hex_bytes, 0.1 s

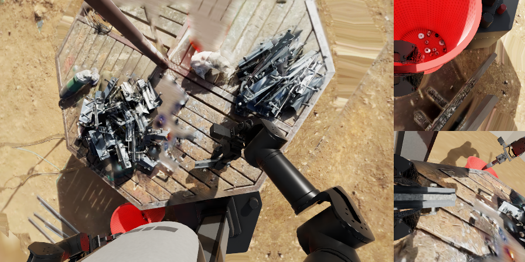R -132 808 -96, -64 57 -51, -10 59 80, 38. L -683 944 -545, 34 93 -16, -80 20 -57, 9. Camera 850, -24 97 6, 97 25 0

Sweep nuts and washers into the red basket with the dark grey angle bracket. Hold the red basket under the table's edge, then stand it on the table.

800800800800800800FFF7FE8037F37F97FA801FFF
